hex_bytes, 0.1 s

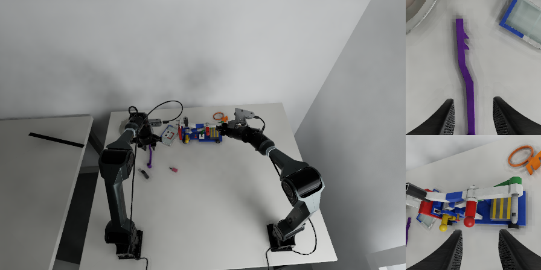R 87 845 611, -44 67 60, 88 46 13, 36. L -268 972 594, 1 100 2, 100 -1 6, 38. Camera 1029, 0 82 57, 100 1 0

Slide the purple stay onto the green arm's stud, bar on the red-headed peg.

8008008008008008009B98058028028038087FE96F
